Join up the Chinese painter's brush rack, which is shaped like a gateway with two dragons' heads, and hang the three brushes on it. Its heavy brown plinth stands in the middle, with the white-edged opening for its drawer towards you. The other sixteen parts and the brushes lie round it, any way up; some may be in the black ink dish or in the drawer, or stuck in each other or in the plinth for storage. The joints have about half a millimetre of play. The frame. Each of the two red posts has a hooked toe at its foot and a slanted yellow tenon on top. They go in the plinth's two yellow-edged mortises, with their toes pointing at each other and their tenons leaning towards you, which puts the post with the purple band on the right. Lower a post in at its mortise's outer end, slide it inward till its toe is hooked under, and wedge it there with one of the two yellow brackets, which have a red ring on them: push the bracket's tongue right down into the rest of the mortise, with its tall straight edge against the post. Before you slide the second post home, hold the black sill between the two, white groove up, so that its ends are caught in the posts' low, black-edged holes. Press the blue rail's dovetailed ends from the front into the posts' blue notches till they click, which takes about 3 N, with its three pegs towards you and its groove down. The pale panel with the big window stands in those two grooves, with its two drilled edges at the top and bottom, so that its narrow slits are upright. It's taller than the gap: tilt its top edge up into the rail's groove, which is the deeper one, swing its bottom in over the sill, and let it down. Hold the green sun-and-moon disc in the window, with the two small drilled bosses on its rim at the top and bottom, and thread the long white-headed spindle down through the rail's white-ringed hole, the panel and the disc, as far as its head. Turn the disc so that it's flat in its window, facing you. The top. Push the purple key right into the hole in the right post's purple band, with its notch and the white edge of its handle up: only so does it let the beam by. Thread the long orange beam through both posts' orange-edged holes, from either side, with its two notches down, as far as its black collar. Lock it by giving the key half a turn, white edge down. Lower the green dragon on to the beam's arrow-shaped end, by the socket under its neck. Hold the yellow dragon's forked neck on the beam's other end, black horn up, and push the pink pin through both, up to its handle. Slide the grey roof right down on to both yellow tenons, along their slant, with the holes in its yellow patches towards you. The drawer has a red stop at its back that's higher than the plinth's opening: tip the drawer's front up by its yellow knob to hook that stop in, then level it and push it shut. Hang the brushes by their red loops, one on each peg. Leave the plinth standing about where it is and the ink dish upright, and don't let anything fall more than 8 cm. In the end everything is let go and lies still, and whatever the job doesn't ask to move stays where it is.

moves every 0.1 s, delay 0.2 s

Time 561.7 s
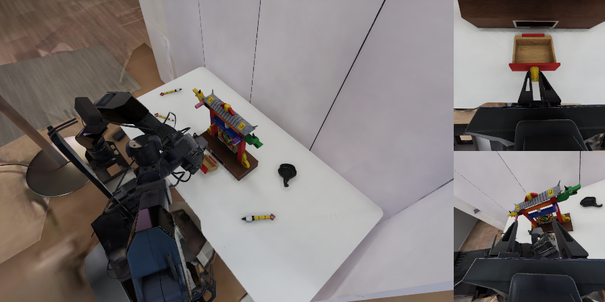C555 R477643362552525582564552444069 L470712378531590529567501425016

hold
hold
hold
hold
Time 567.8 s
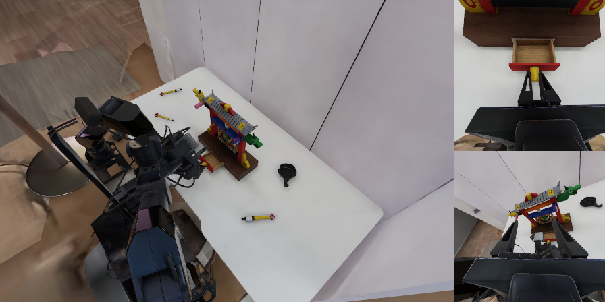C555 R477643362552525582564552444069 L475717382552572546567499425016

L498503499502500497490
L498503499502500497490
L499503499502500498490
L499503499503500498490
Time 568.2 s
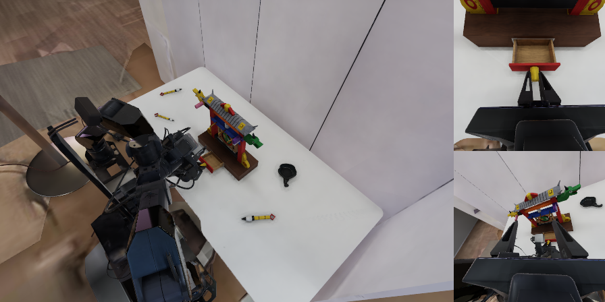C555 R477643362552525582564552444069 L475718382555569548566499425016

L499502499503500498490
L499502499503500498490
L499502499502501497490
L499503499502501497490
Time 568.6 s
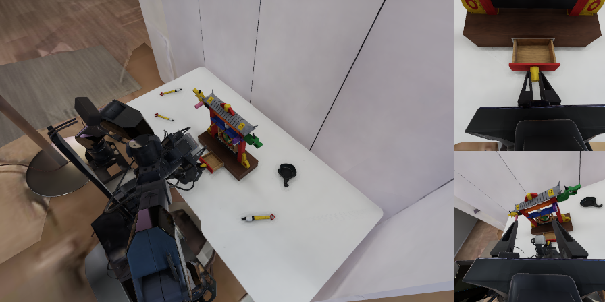C555 R477643362552525582564552444069 L475719382556566550566500425016

L499502499502500497490
L499502499503500498490
L499502499503500498490
L500503500502500497490
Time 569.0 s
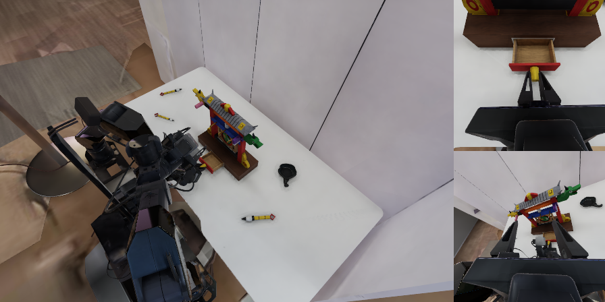C555 R477643362552525582564552444069 L475720382559562552566500425016

L500503500502500497490
L500503500502500497490
L500503500502500498490
L500503500502500498490
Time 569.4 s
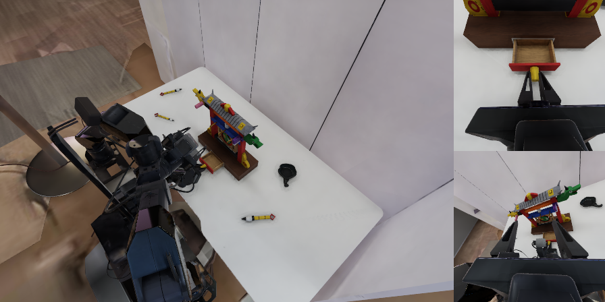C555 R477643362552525582564552444069 L475720382561559553566499425016

L501503501502500497490
L500503501502500497490
L499502500
hold
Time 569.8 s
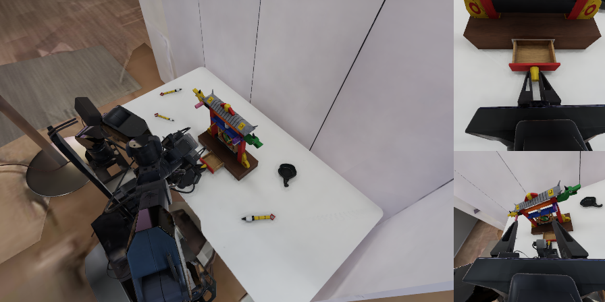C555 R477643362552525582564552444069 L476721383563555555566499425016

hold
hold
hold
hold
hold
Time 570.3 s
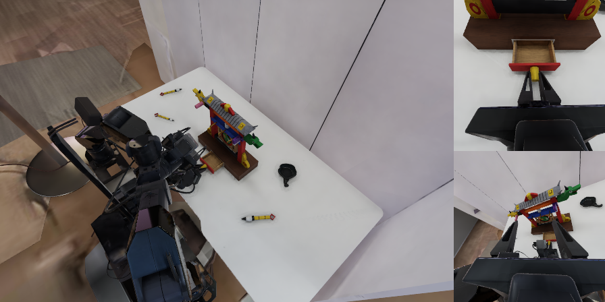C555 R477643362552525582564552444069 L476721383563555555566499425016

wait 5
L501501502
L503502504501500499490
L503502505502499498490
L504502505
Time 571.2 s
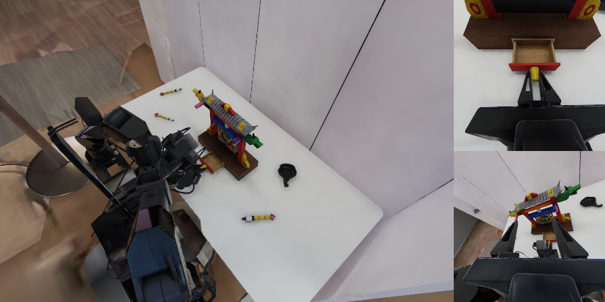C555 R477643362552525582564552444069 L476722383563554556566500425016

L505502505
L507501506500500499490
L508501507
L506501505
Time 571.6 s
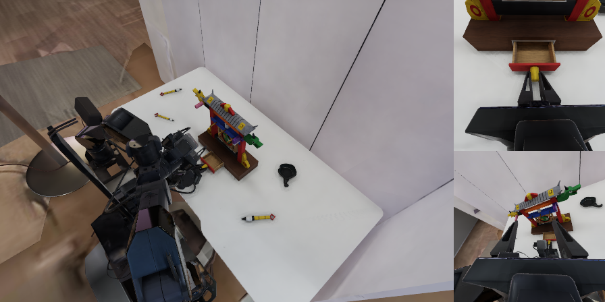C555 R477643362552525582564552444069 L477722384564552557566500425016

L503501503
L502501502
L502501502
L502501502
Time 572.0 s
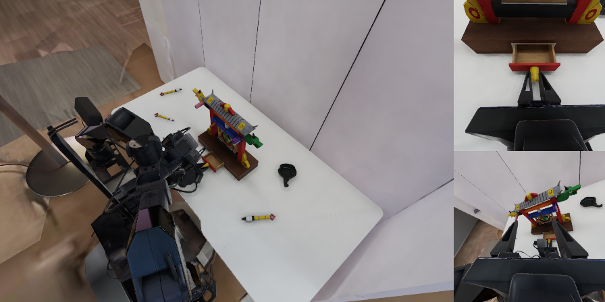C555 R477643362552525582564552444069 L478722385564551557566499425016

L502501502
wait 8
L502501502
L504501504
L505501505499500501490
